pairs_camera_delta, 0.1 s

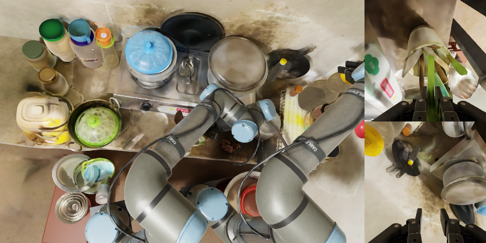R 540 -180 849, -42 -36 83, -83 53 -19, 33. L 74 33 1081, -70 25 66, -7 90 -42, 16. Camera 1203, 11 -27 -96

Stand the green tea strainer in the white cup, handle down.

R: position x=+0 y=+0 z=+0 grip=-1 | L: position x=+1 y=+3 z=+4 rotation rx=-0.1 ry=+0.0 rz=+0.1 grip=-16
